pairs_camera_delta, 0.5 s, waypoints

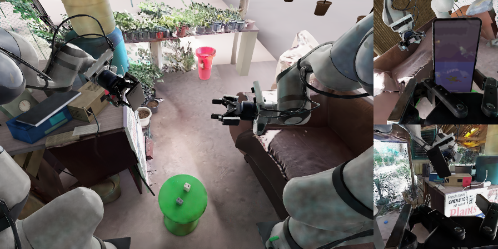R 97 -64 745, -99 -8 12, 15 -70 70, 88. L -200 -101 754, 83 55 -8, -55 78 -30, 76. Camera 1126, -3 -70 -71

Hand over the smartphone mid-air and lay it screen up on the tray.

R: position x=+0 y=+0 z=-8 rotation rx=+0.5 ry=-0.1 rz=+0.1 grip=+1 | L: position x=-150 y=-33 z=+11 rotation rx=+23.7 ry=+4.8 rz=+23.4 grip=-40
